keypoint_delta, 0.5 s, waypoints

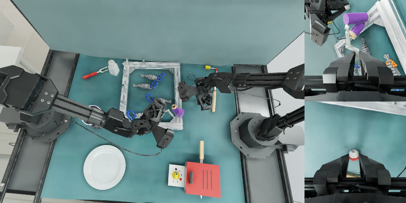R 239 783 310, 2 100 -1, -12 1 99, 19. L 46 683 225, 54 66 53, -39 75 -54, 6. Camera 802, 1 93 36, 100 -1 0

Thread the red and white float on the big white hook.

R492450489505501528506499498 L495515494507514460503528458
